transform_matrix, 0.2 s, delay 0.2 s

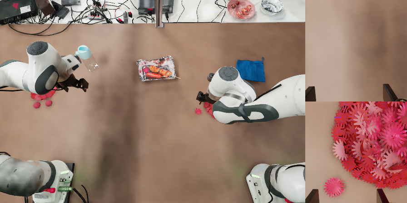R 361 -259 81, 0 -2 -100, -41 -91 2, 76. L 400 416 181, 0 0 -100, 1 -100 0, 87. Camera -2 4 1070, 36 3 -93, 2 -100 -2
right matrix: 0.911 -0.413 -0.003 0.361 -0.413 -0.911 -0.019 -0.259 0.005 0.019 -1.000 0.081; gripper: 0.076
left matrix: 1.000 0.014 0.002 0.400 0.014 -1.000 0.003 0.416 0.002 -0.003 -1.000 0.181; gripper: 0.087

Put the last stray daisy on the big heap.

right matrix: 0.802 -0.597 -0.002 0.354 -0.597 -0.802 -0.002 -0.225 0.000 0.003 -1.000 0.025
left matrix: 1.000 0.014 0.001 0.400 0.014 -1.000 0.003 0.416 0.001 -0.003 -1.000 0.182; gripper: 0.088
